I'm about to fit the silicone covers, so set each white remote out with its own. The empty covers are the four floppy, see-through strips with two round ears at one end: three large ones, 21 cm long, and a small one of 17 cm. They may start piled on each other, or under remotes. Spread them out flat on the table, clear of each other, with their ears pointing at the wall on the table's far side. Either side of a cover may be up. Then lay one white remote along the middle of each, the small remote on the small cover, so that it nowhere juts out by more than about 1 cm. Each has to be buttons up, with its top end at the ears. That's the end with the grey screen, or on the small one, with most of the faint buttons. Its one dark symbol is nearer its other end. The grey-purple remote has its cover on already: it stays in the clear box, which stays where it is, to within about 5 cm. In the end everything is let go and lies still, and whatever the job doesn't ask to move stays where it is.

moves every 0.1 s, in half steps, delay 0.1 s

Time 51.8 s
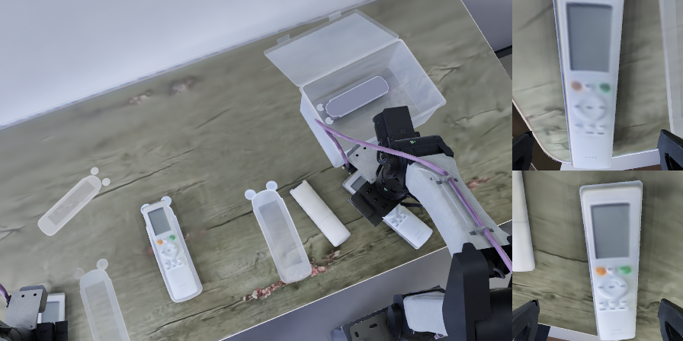C573 R561743311501600503573497568082 L405745243499600500599501512083

R523526487491488501500 L494514492
R520526485489490501500 L494514492
R520526485489492501500 L494514492
R520526485489492501500 L494512494
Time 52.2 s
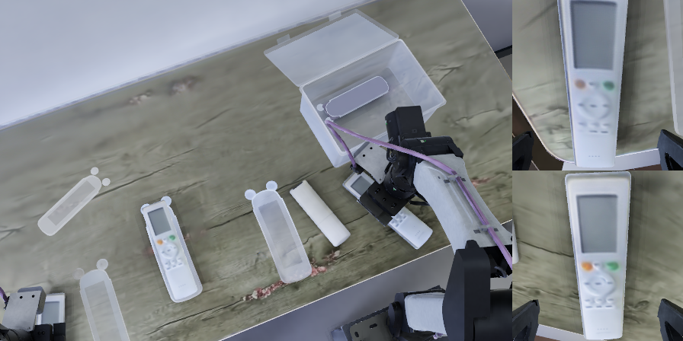C573 R564743312501600504570497571082 L404745243499600500599501511083

R518524485489494503500 L494512494
R512524483489496503500 L494512494
R506524481489496503500 L496514492
R504522482491498503500 L498514493
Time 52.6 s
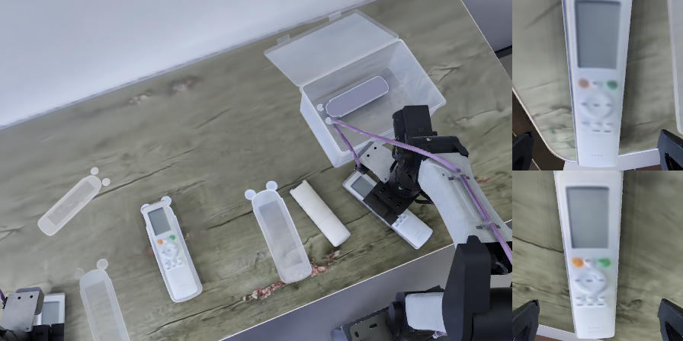C573 R566744312502600503568496573082 L403745242499600500599501511083

R503520480489498503500 L499514496
R503520480489500503500 L499514496
R503520480489500503500 L499512496
R502518482491500503500 L497506497
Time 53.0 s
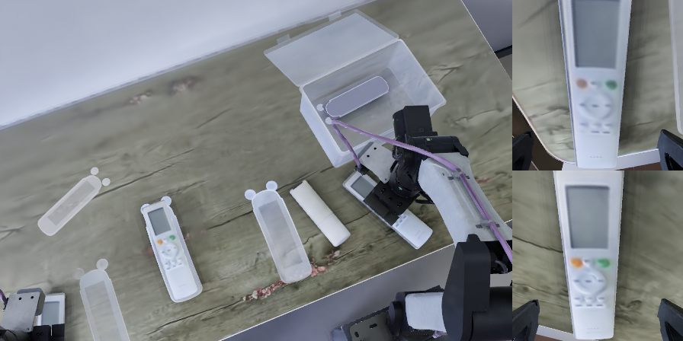C573 R567745312502600502568497573082 L403746242501600499599500511083

R500510487493500502500 L496502499
R496504492
R495502496
R497500497
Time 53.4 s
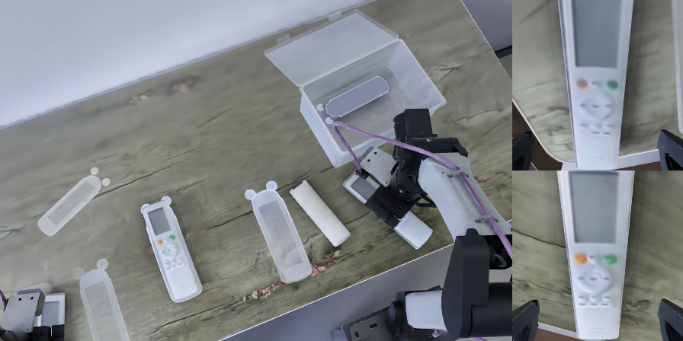C573 R567747310501600499568499573082 L403746242501600499599499511083

hold
hold
hold
R501520496500500500495 L500520500500502500495
R501536496500500500495 L500536500500502500495
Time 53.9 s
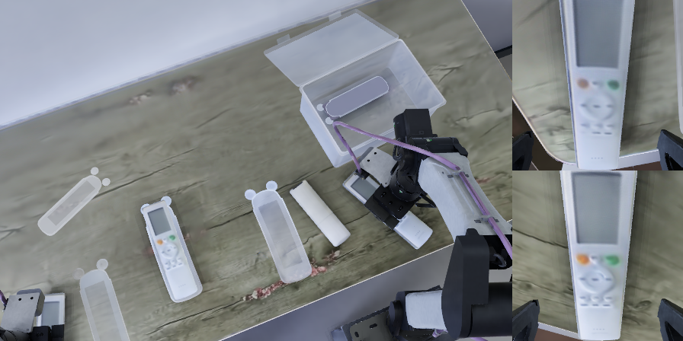C573 R567747310501600499568500573081 L403747242500600499599500511082

R503546499500500500494 L501546498498502499494
R503530509504500501494 L506538496499502497494
R503522518508500501494 L505532497500502500494
R504520518510500501494 L505528497500502500494
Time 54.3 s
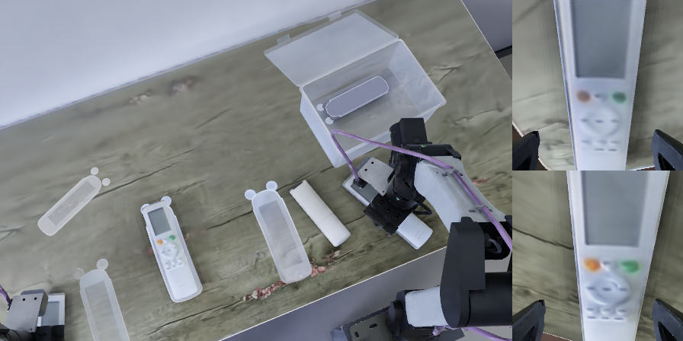C573 R567753307501600495568503573073 L402752242501600498599500510074

R504522514508500501500 L508530496
R504522512506500500500 L508528496
R504518514506500500500 L508526496
R504518514506500500500 L508526494
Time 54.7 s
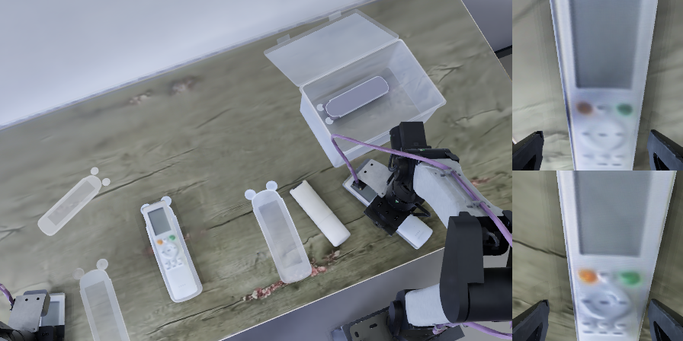C573 R567756307500600496568503573068 L402755242500600498600500510069

R504518512 L510526495
R504514512 L510522495
R503508511 L510516495
R503502511 L510510495
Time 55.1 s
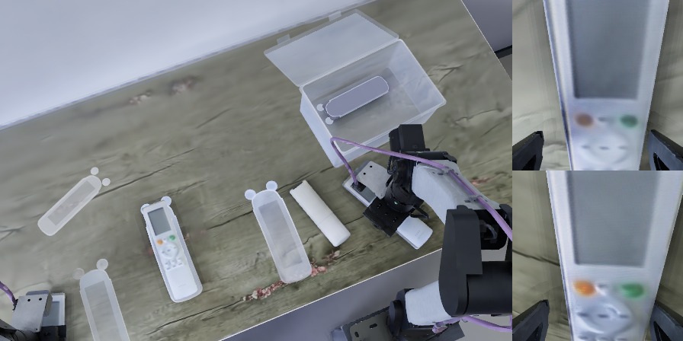C573 R567759308500600496568502574068 L402758242500600499600500509069

R503502511 L513510494
R503500509 L513508494
R502500507 L513508492
R502500507 L511506493
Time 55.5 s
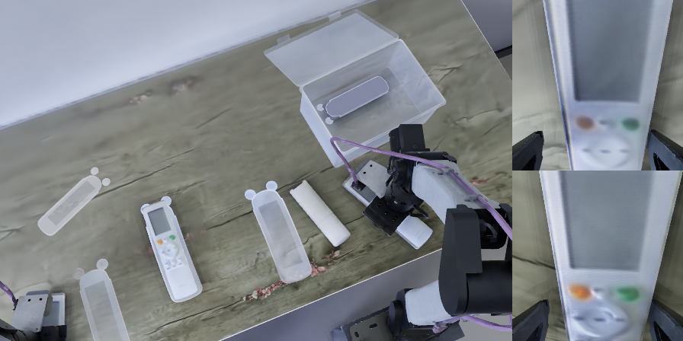C573 R568759308500600498568502574068 L402758242500600499600501509069

R501500504 L508504496
L503502497
hold
hold
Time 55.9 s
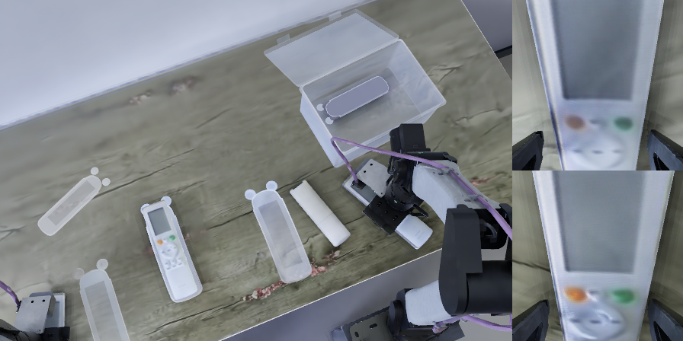C573 R568759309500600499568501574068 L403759241501600498600500509069

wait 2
R500500500500500500495 L502500501500500500495
R500500500500500500495 L502500501500500500495
R500500500500500500490 L500498500500500500490
R500500500500500500490 L499498502502500501490
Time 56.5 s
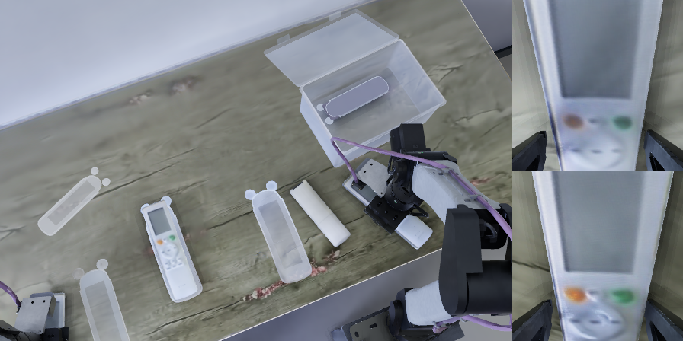C573 R568759309500600499568501574062 L403759241501600498600499509063

R500500500500500500490 L499498502502500501490
R501500498500500500490 L499498502502500501490
R501500498500500500490 L499498502502500501490
R501500498500500500495 L499498502502500501490
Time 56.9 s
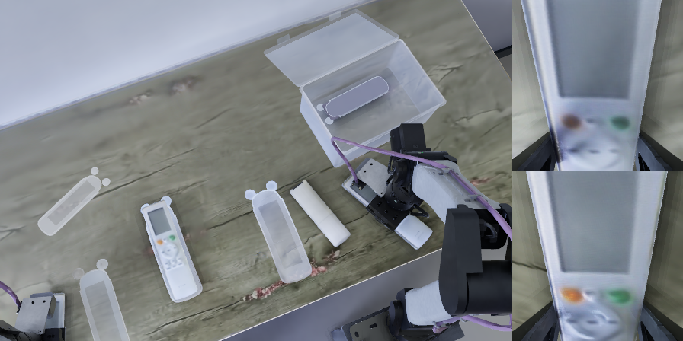C573 R568759309500600499568501573052 L403759241501600498600499509051

R501470498500500500495 L499478502502500501495
R501442498500500500495 L499458502502500501495
R468420481500508500505 L513432511500492500495
R438408471503518499500 L522408522501486503505
